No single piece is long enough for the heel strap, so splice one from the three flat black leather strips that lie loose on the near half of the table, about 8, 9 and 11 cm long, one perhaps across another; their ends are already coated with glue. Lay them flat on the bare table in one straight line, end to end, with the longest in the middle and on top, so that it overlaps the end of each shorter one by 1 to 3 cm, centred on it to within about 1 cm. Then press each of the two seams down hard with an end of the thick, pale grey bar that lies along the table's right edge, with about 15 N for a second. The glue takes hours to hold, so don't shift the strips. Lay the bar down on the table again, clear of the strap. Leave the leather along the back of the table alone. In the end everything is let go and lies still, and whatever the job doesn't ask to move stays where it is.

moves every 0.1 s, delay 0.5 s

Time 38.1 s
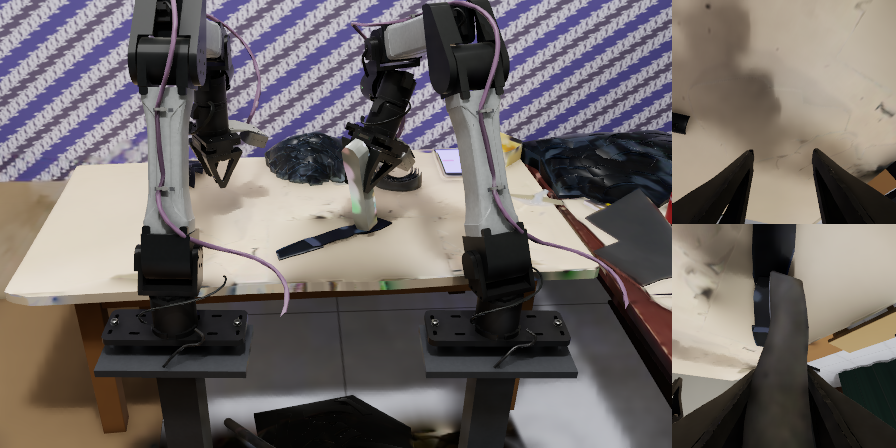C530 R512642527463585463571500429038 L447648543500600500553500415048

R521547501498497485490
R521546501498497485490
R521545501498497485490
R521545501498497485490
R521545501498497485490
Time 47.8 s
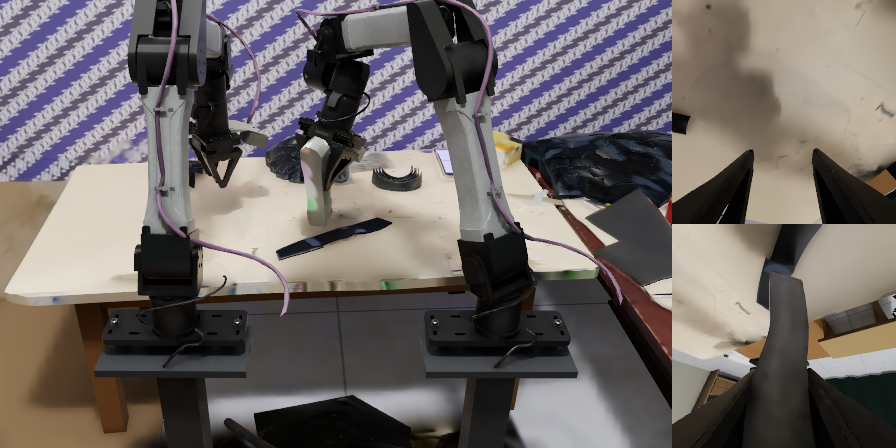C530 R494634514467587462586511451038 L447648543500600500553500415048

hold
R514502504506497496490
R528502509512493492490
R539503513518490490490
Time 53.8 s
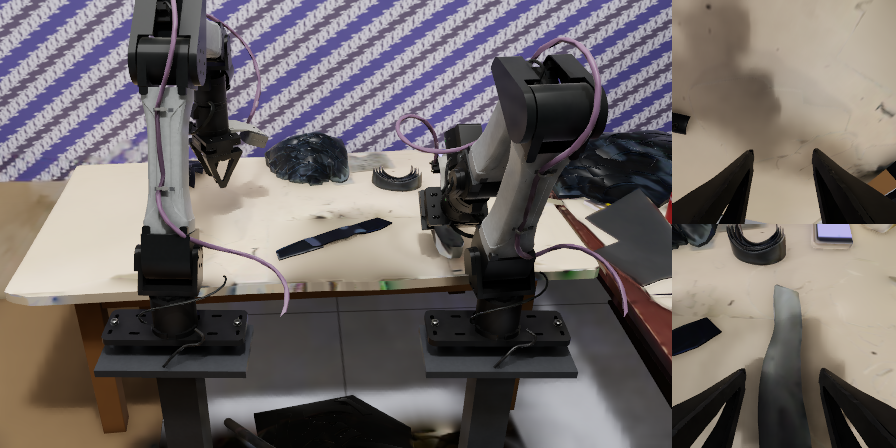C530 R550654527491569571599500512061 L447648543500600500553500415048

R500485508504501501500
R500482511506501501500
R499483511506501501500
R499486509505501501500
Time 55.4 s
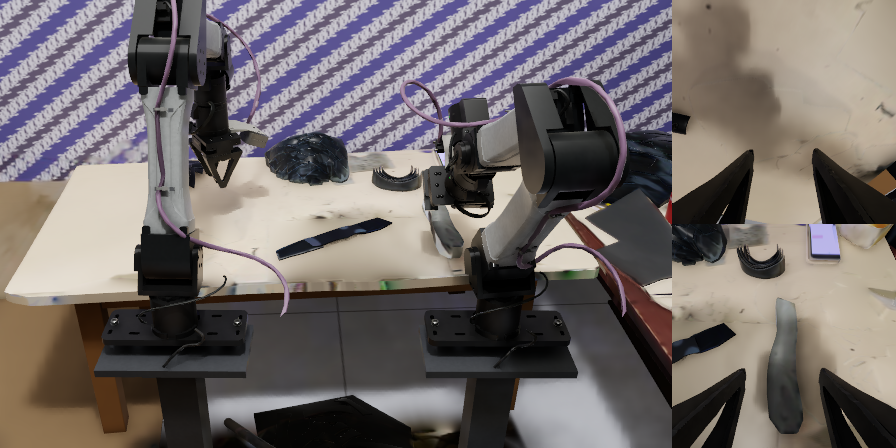C530 R550645524491571570599501511061 L447648543500600500553500415048

hold
hold
hold
hold
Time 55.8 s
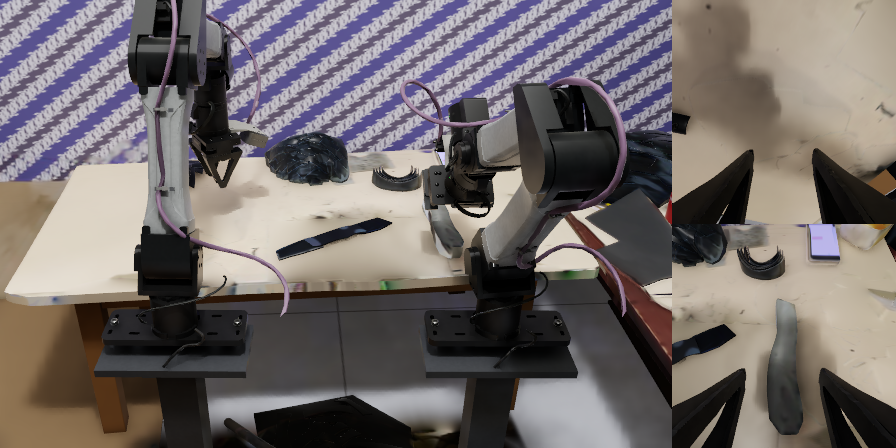C530 R550645524491570571599501511061 L447648543500600500553500415048

hold
hold
hold
hold
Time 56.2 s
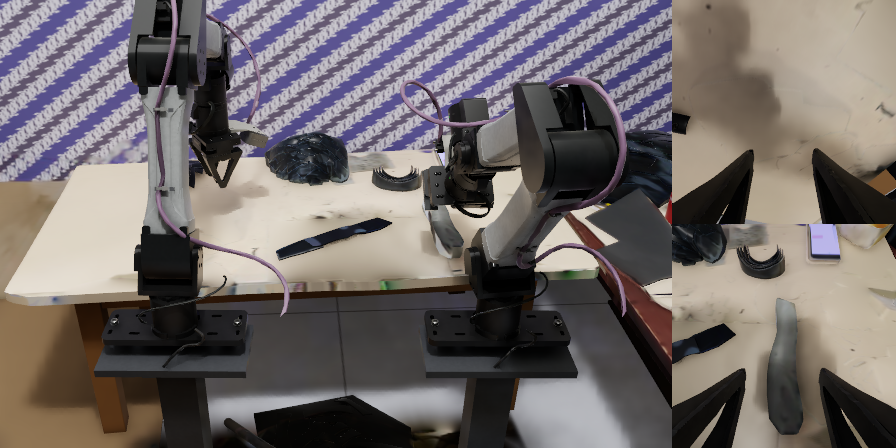C530 R550645524491571570599501511061 L447648543500600500553500415048

done
